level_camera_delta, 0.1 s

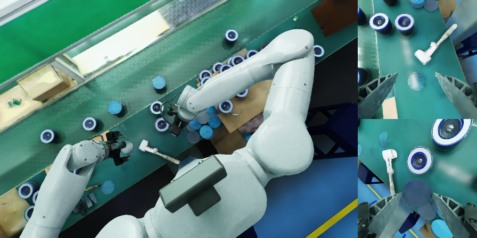R -15 828 96, -24 93 -27, 41 35 84, 65. L -246 818 13, 33 93 16, 36 3 -93, 82. Camera 908, -1 99 17, 100 1 0

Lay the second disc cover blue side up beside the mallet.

R493486506487507511490 L510488505507497485501
